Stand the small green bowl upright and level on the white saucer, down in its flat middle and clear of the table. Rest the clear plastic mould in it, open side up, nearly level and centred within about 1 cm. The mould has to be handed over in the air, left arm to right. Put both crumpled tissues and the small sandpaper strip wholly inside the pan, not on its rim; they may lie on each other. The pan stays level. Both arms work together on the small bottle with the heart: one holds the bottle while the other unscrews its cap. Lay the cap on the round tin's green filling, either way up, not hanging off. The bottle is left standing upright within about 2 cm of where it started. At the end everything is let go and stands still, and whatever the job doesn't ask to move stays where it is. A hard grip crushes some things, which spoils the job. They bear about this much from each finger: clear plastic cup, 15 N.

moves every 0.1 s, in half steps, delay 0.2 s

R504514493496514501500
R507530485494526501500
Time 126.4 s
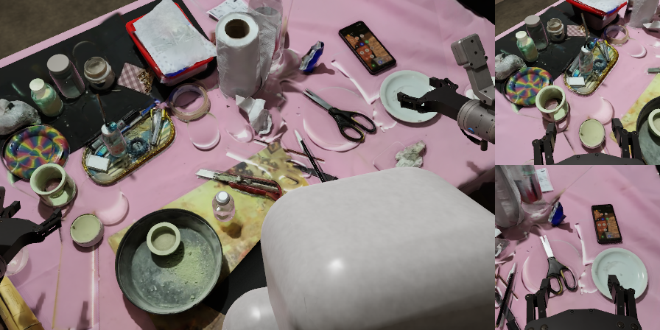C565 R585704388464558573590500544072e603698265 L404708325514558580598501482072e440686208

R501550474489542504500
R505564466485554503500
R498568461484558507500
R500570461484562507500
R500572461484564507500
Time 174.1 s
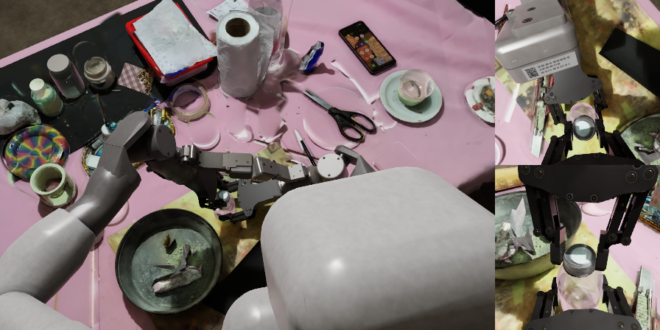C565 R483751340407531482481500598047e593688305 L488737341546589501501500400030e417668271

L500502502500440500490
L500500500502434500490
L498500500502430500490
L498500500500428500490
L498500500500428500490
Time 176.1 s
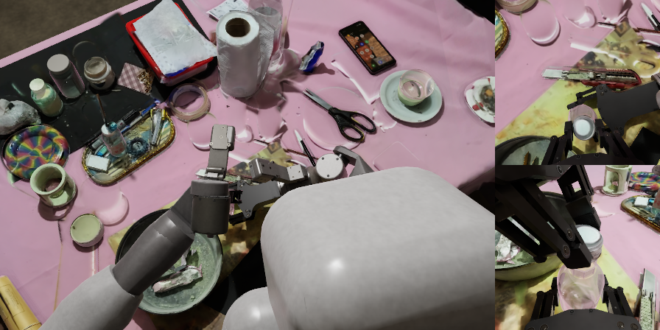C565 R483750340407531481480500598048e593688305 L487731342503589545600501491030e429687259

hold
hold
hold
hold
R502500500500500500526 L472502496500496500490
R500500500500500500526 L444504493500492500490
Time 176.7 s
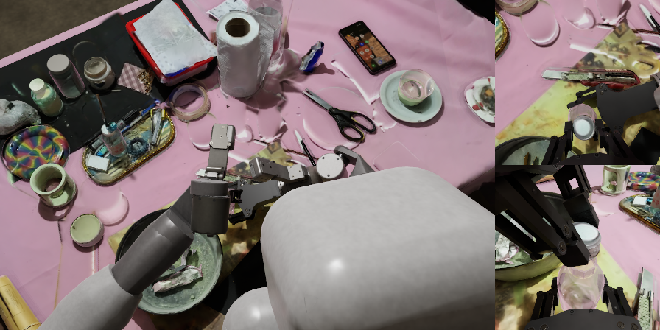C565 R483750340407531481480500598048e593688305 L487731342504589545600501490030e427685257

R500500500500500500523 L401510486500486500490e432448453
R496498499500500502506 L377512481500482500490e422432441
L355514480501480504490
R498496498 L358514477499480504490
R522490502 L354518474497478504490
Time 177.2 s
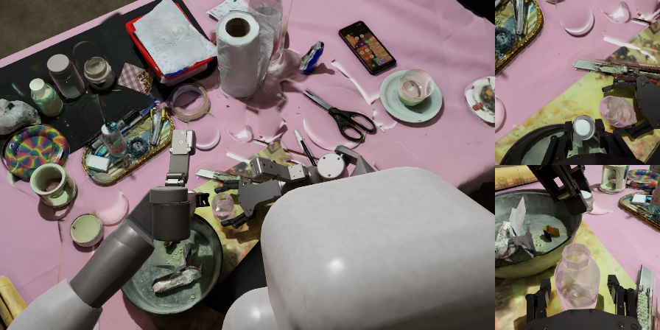C565 R483751340407531482481500598072e594688305 L464733339500589546600499501030e415674248

R545484509 L354520476500478502490
R568476516 L354526476500480502490
R574468515 L354528474497480504490e478434461
R571458513 L370528477497482504490e487450473
R561452511 L386526478497484504490
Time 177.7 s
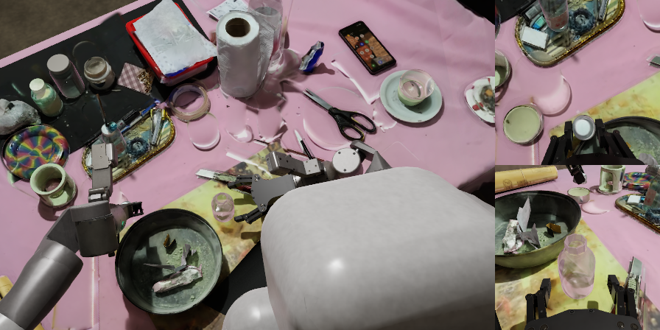C565 R495746343407530481480500598072e602686304 L429737334492589546598499519030e405656235

R543456507 L414522482498488502490
R534468505 L435518487500492502490
R516484501 L467510493
R506496501 L485506495
L496502499
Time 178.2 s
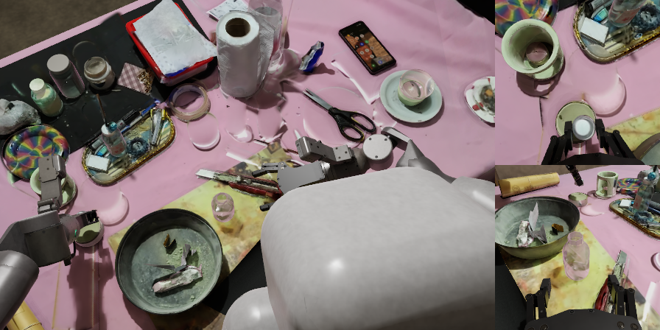C565 R505737345407531482481500598072e613682303 L411742331487589544596500527030e403648232

L496502497
hold
hold
hold
hold
L496526499
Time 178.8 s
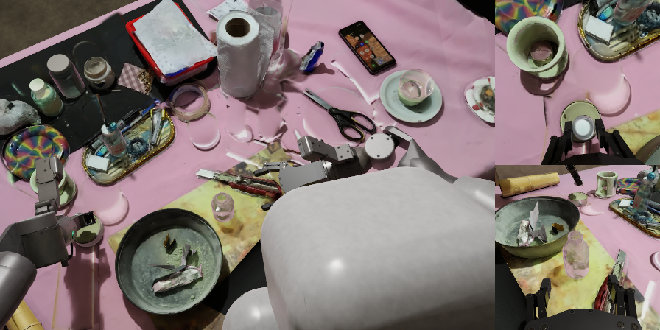C565 R505737345407531481480500598072e614682303 L410742331487589544596500527030e403649232

L494550499
L501558496
L502544498
L504522501500500500514
L504508501500500500512
L502500502500500500511
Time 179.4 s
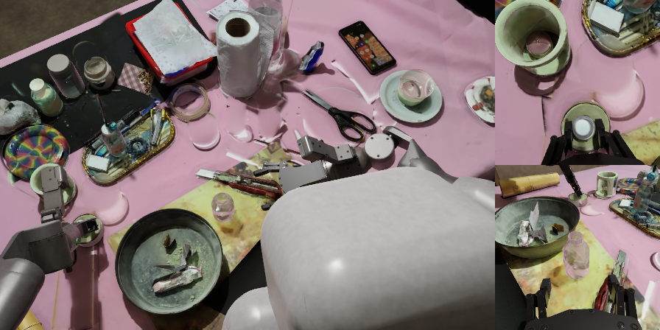C565 R505737345407531481480500598072e614682303 L409752330487589544596501527030e405655232

hold
hold
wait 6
L500476500
L500450498
L506428473
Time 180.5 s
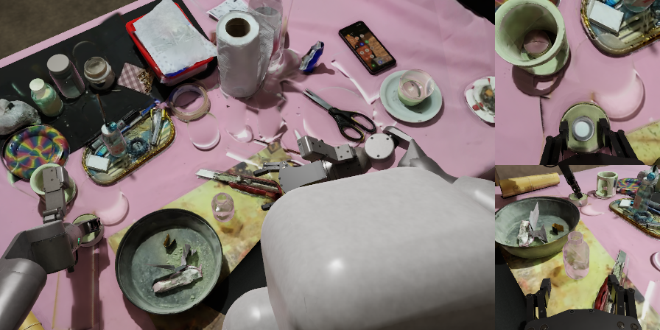C565 R505737345407531481480500598072e614682303 L410751330487589543596500528041e404650232

L516422444
L519436428
L519450428
L515470438
L510478453
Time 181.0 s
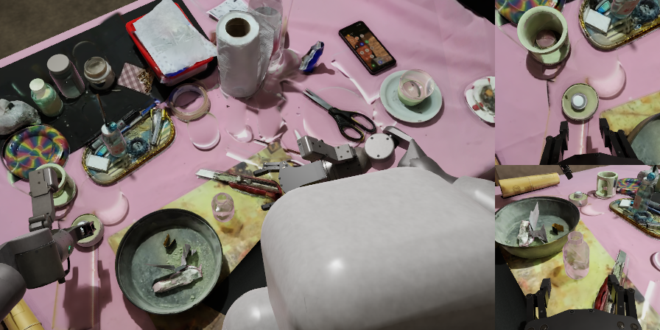C565 R505737345407531481480500598072e614682303 L413734319487588545596500528041e401624233

L507486477
L502494492
hold
hold
hold
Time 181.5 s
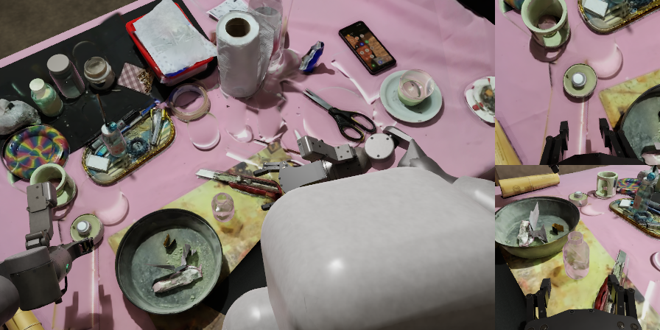C565 R505737345407531481480500598072e614682303 L414731313487589544596501527041e403610236

hold
hold
hold
hold
hold
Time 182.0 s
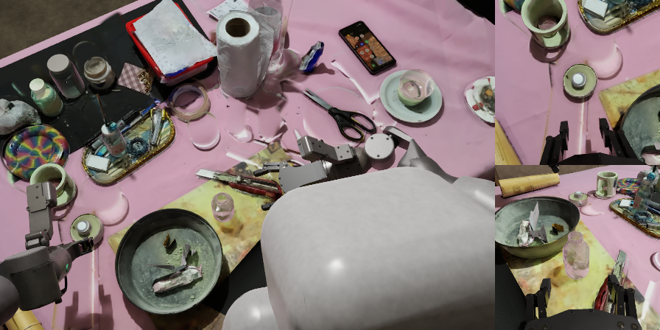C565 R505737345407531481480500598072e614682303 L414731313487589544596501527041e403610236

hold
hold
hold
hold
hold
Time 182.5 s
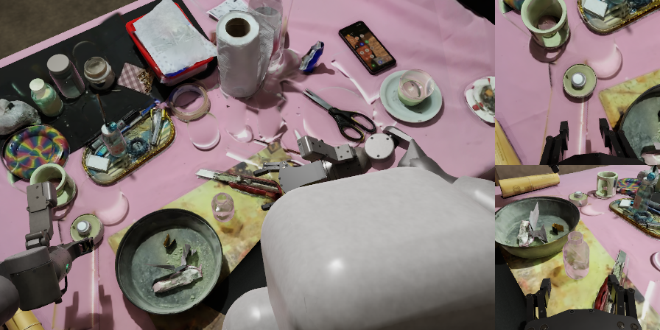C565 R505737345407531481480500598072e614682303 L414731314487589544596501527041e403610236

done
